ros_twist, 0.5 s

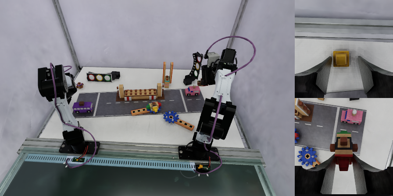R 291 -342 239, 75 21 -62, 27 -96 -1, 31. L 265 516 28, -2 75 -66, 100 3 1, 53. Camera -459 -83 819, 72 5 -69, 6 -100 -1

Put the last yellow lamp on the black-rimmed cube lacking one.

right_twist: {linear: {x: 0.000, y: 0.000, z: -0.001}, angular: {x: 0.00, y: 0.00, z: 0.00}}
right_gripper: {position: 0.000}
left_twist: {linear: {x: 0.000, y: 0.000, z: 0.000}, angular: {x: 0.00, y: 0.00, z: 0.00}}
left_gripper: {position: 0.053}
